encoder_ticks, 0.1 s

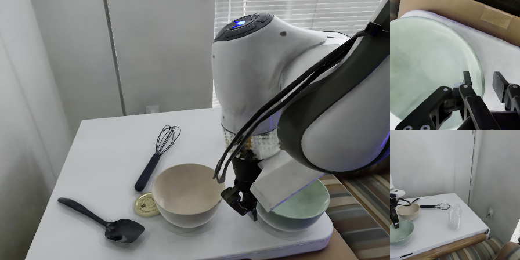R joints 26 36 -7 -124 -14 152 46, 501 142 59, -5 -21 -98, 25 94 -22, 34. Camera 321 471 447, 63 -58 -51, -69 -73 -2
2339,2454,1972,643,1892,3774,2568,34

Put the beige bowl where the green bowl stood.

2340,2448,1970,638,1891,3772,2568,34
